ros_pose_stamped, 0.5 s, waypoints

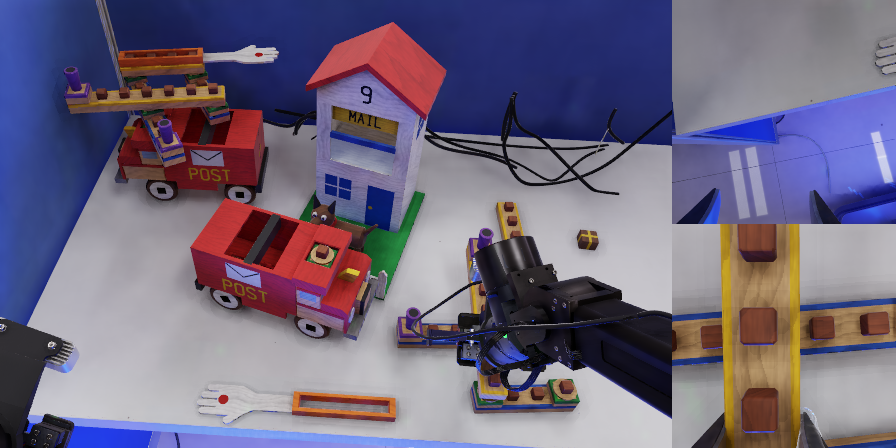R 391 -227 59, 44 -4 -90, -9 -100 0, 31. L 254 262 151, 58 -1 -82, -26 -95 -17, 44. Camera 8 -6 701, 68 -4 -73, -2 -100 3
right_pose: {position: {x: 0.3908, y: -0.2273, z: 0.0592}, orientation: {x: 0.973, y: -0.044, z: 0.226, w: 0.012}}
right_gripper: {position: 0.0311}
left_pose: {position: {x: 0.2537, y: 0.2623, z: 0.1513}, orientation: {x: -0.940, y: 0.154, z: -0.300, w: 0.044}}
left_gripper: {position: 0.0443}

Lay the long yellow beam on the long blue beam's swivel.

right_pose: {position: {x: 0.3863, y: -0.2274, z: 0.0565}, orientation: {x: 0.973, y: -0.040, z: 0.226, w: 0.005}}
right_gripper: {position: 0.0000}
left_pose: {position: {x: 0.2530, y: 0.2628, z: 0.1514}, orientation: {x: -0.940, y: 0.156, z: -0.300, w: 0.044}}
left_gripper: {position: 0.0447}
